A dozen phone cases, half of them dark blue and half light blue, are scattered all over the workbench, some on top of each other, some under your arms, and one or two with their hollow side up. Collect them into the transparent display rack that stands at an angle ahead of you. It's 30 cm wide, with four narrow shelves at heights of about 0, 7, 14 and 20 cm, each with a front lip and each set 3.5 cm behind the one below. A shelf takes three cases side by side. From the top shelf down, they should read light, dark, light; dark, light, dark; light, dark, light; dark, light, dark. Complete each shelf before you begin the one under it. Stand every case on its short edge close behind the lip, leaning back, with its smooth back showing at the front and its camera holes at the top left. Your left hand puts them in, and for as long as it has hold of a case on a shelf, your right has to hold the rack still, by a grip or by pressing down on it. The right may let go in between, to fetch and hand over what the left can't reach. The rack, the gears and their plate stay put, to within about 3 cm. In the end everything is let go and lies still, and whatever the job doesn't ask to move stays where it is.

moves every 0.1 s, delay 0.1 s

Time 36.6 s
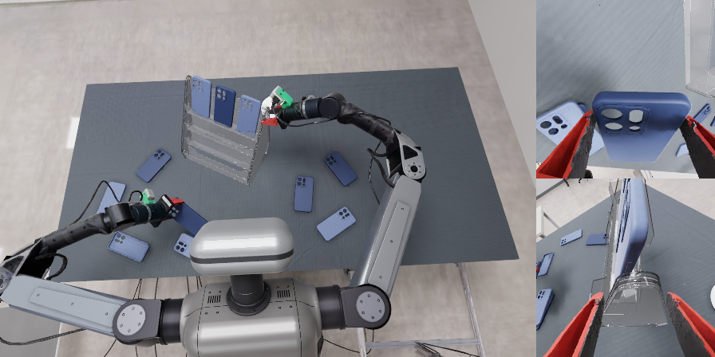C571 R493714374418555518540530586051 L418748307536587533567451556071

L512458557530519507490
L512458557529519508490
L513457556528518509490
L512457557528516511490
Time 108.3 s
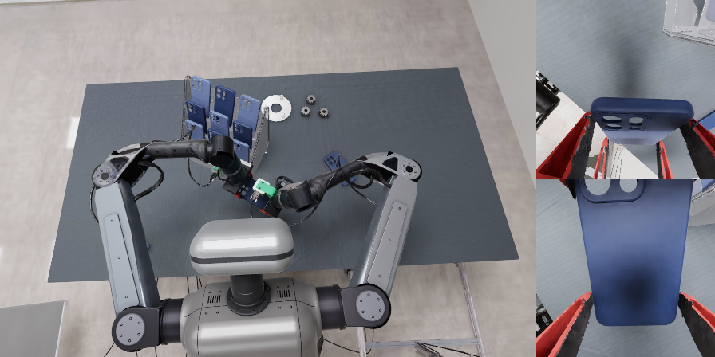C571 R496737307463590521550501586071 L479731318518598490547501588071

L501500499500500500487
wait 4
R499500500500500501529
R499500500499500500529
R501500500500500500520
R502500501 L498500502
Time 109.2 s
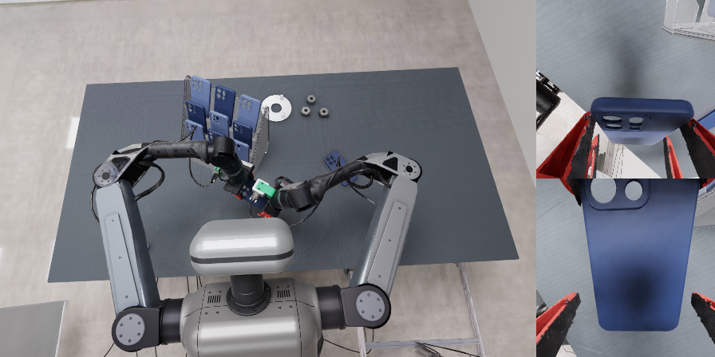C571 R495737307462590520550502587096 L480731317518598489547501588071

R501500502 L498500501
R501501500 L498500501
hold
R504492499500501500500
R508484498
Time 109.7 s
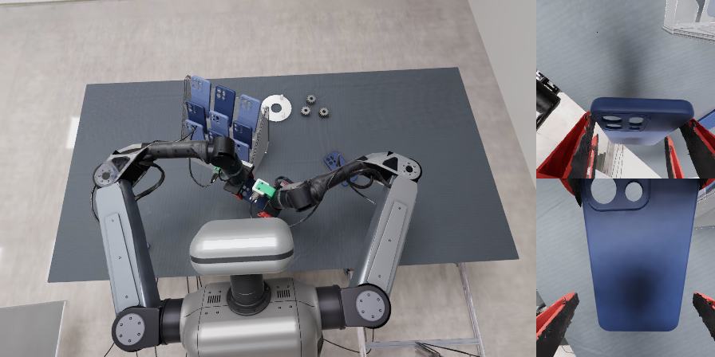C571 R495737306462590520549502587098 L480731317518598489547501588071

R513473505499501500500 L498500503503503500490
R515465512 L496499505505505500490
R513466537497503503478 L493499506511512500490
R510471557494504507478 L490500509516519500490
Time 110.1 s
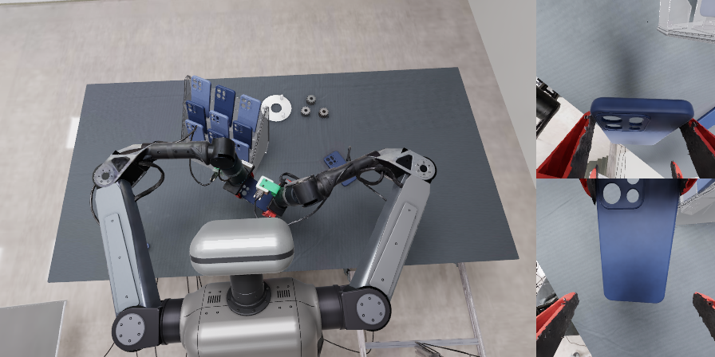C571 R499728307462591515547505588093 L480731318518598494553496585071

R509478570492507512487 L489502509519522500490
R509484571491506515500 L490503509519523500490
R508485572494505518500 L489503509519524501490
R508486572496505520500 L489502510520523501490
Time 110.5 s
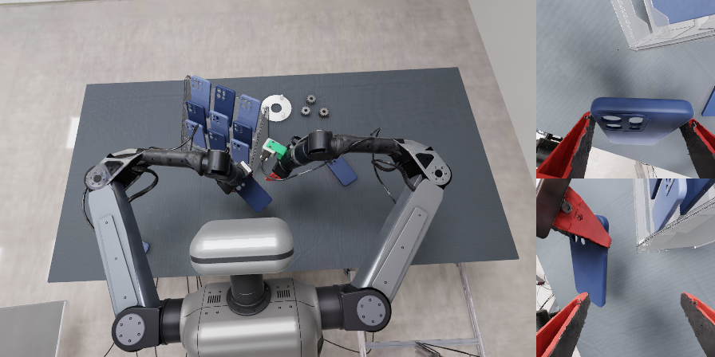C571 R500718332447585507546521587076 L476731323519597515578476558071

R507486571500505521500 L489502511521522502490
R505487571504505521500 L488502511521522502490
R501491564506505518500 L487503511521521503490
R496495558507506515500 L486503512521520503490
